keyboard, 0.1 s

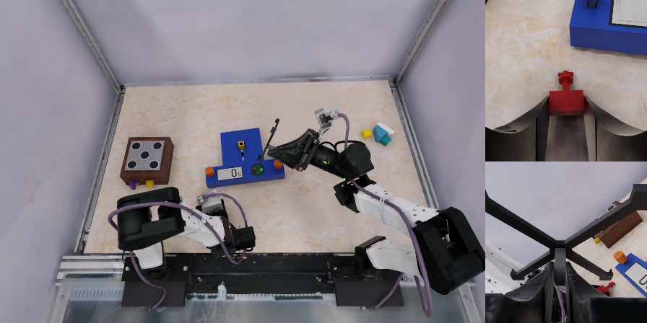R 54 680 413, -90 -20 38, 15 67 72, 10. L -142 940 361, -27 32 91, 96 0 28, 34. Camera 967, -4 87 49, 100 4 0

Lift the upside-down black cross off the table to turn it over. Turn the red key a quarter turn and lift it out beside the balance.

R> a1 r3 x10 L> f1 x34
